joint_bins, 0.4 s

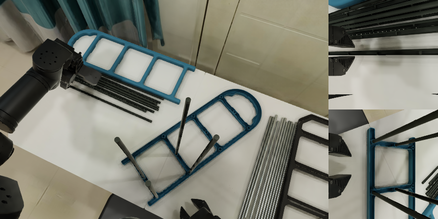R joints -34 -62 95 -140 -55 33 -33, 186 -45 69, 29 50 -81, 86 -50 0, 35. L joints -23 52 -24 -68 -58 3 -78, 418 584 37, 1 41 -91, -100 0 -1, 17. Camera 150 28 888, 35 16 -92, 42 -91 0

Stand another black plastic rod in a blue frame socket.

128 128 128 128 128 128 128 82 126 125 126 135 126 127 133 41
